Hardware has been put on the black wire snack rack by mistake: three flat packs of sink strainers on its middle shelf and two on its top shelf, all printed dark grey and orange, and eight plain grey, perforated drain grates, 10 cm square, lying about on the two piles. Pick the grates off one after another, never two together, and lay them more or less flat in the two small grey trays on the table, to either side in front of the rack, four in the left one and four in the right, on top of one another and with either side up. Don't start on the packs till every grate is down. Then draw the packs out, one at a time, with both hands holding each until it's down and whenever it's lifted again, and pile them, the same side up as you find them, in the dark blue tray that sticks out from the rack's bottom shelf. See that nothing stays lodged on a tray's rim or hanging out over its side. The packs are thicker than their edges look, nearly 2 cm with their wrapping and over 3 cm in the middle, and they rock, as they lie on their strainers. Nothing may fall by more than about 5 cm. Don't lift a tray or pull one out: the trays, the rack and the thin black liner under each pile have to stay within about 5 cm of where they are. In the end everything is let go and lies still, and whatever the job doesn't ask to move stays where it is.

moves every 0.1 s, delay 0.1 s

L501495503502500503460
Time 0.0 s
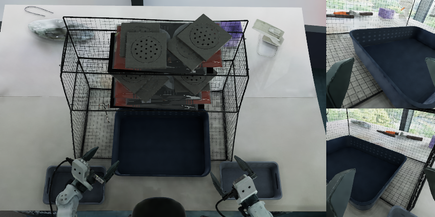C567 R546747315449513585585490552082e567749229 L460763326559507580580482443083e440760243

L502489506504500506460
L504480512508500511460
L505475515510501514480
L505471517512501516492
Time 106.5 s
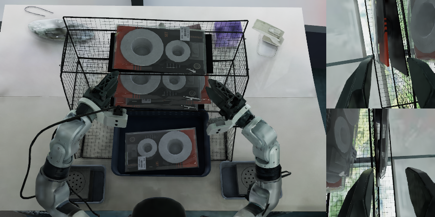C567 R530695354432496573505400499039e570730289 L473692357551515585483598493040e433717287

L492495503501497498500
L495497502
L498499501
hold
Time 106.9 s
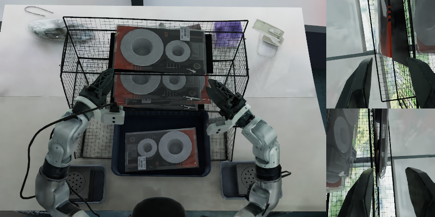C567 R530695354432495573506400499039e570730289 L470690358548513587486599493040e433717287

hold
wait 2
L503501503
L505503507
L507503510
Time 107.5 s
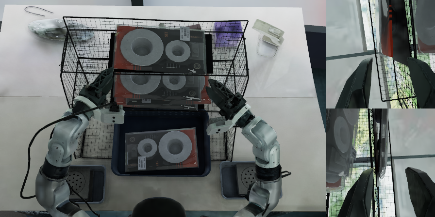C567 R530695354432495573506400499039e570730289 L470690359548512587486599494040e434717288

L507503511
L507502511
L507503511
L507503511
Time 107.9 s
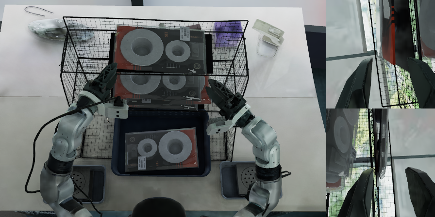C567 R530695354432495573505400499039e570730289 L473691363548512587486599493040e436716290

L507502511
L507501510
L506500509
L504500506503500499489
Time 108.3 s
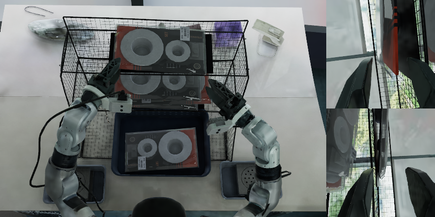C567 R530695354432495573505400499039e570730289 L474691367548513587486599493040e439716292

L502501502506501497489
L503501500507501496494
L502498498507501496500
L501496498505501498471
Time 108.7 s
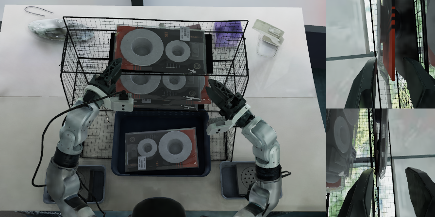C567 R530695354432495573505400499039e570730289 L475692368549505587490600500029e439718293

L501497498502501499471
L500498499501504499480
L500500499500506498480
R496501504 L501501499500509497481
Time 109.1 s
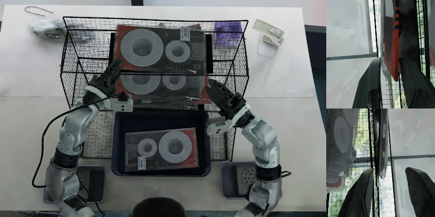C567 R530695354432495573505400499039e570730289 L474692368551503586491600502020e438719292

R493502507500499500500 L502501498499510496490
R491501510 L502500498499507497490
R492500510 L504499497499504498490
R494500508 L505498497
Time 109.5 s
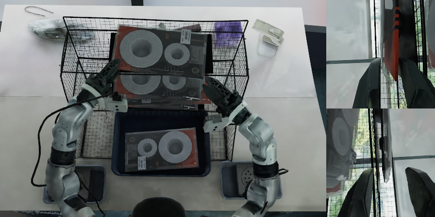C567 R527695356431495572506400499039e568729291 L474692368556502583495600501020e439718293

R495500507 L505498497
R495499506 L504498498
R494499506 L504498498
R494498506 L503499498
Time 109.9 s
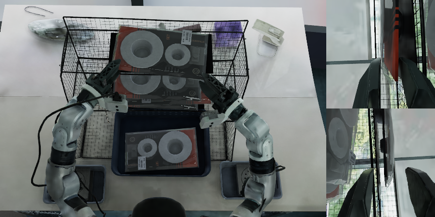C567 R525695358431496573506400499039e567728292 L474692368557502582495600501020e439718293

R494497506 L502498499
R496498505 L502498499
R498499503500500500461
R499499501500500500461
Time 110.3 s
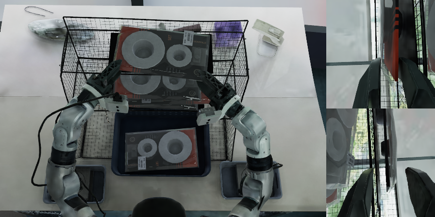C567 R524695360432496573506400500024e565728293 L475692367558502581495600501020e439718293

R499498500500500500476
R499498500500499500482
R498498499500499499482
R499499499500499500482
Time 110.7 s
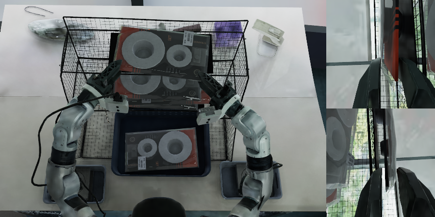C567 R524695360431496573505400500019e565728294 L475692367558502582495600501020e439718293

hold
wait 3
R499495498 L500496499
R499491498 L500492498
R498489491 L499490491
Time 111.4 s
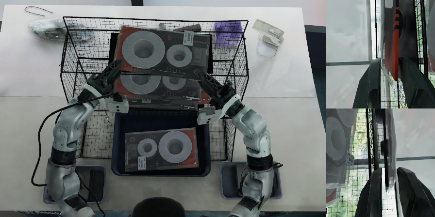C567 R524694360431496573506400500019e565727294 L475691367558502582495600501020e438718292

R498490484 L499491485
R497493474 L499494475
R497497469501500500490 L498499470501500500490
R494501464503500499490 L495503465503500499490
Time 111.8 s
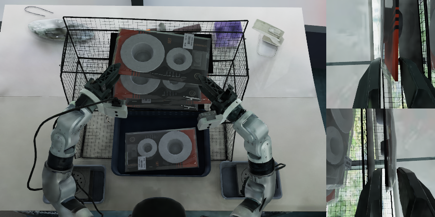C567 R523692354431496573505400500019e567728292 L475689361558502582495600501020e435719290

R492502462505500499490 L493504462505500499490
R491504463507499499490 L492505461507499499490
R491504464509499500490 L491504461508499499490
R491504467510498501490 L492503463508498500490
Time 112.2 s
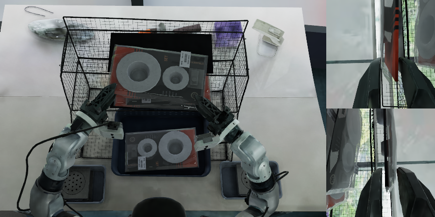C567 R521695342431495572504400496018e571734286 L472692348557497582496600506020e428724279

R492503470510498501490 L492502465509498500490
R493504473510497501490 L492502467508497500490
R493506474509497502490 L492504467507497501490
R492510474508497503490 L491506466506496502490
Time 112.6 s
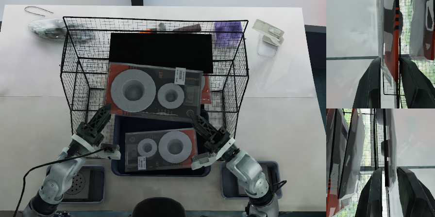C567 R518699330428488568505401488018e572742279 L469695335554491584496599514020e423730266

R491514473506497502490 L490511466506496503490
R491521475504497502490 L490518468503496503490
R491525477502497502490 L491522470501496504490
R492530481499498502490 L492529475498497504490
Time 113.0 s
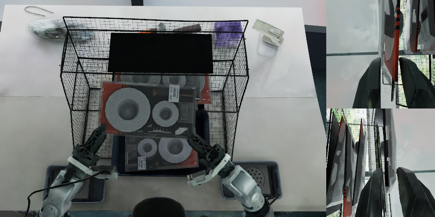C567 R515706321425484565509401485018e571750270 L466702324551489585495599516020e424740256

R492532483496498501490 L493534480496497504490
R494536488493499500490 L495539486492498503490
R496537490491499499490 L497541490490499503490
R498537493490500498490 L500543495488500502490
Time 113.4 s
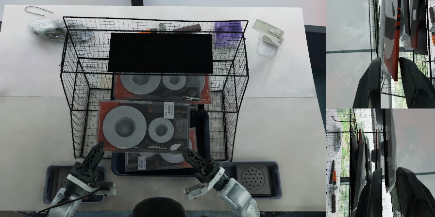C567 R513716316424487564509401491018e569755260 L464712318549493587494599511020e428748248

R500538496488500498490 L502545497487500501490
R503538499487501497490 L505548501485501500490
R505538501486501497490 L507548502484501499490
R507537502485501496490 L509548504484501499490
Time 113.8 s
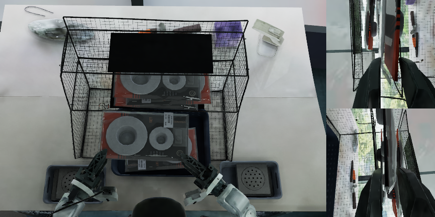C567 R514730315424499566507400507018e569756251 L465726318549505587496600496020e432752241

R509537503484500496490 L511550504483501498490
R511536505484500496490 L513549504482501498490
R511535505484500496490e503497497 L514549504482501498490
R511532505486500496490 L514545504484501498490
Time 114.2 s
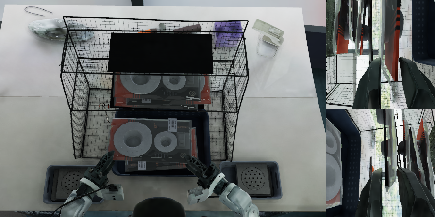C567 R518741317425514565502403523018e570754249 L468740320550517585501598480020e434754241

R511530505487500496490 L514542504485501498490
R510527505489499497490 L512537503487501498490
R509525504490499497490 L511535501488500498490
R507523503492499498490 L510532500490500499490e510509500
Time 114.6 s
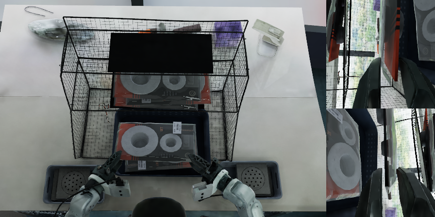C567 R522749320426525562497406535018e571753250 L472751323551526582505594467020e436756243

R506521503493499498490 L509528500492500499490e510509500
R505520503494499499490 L507526500493501500490
R504518502495500499490 L507524499494501500490
R502513500497500500490 L505517497496501501490
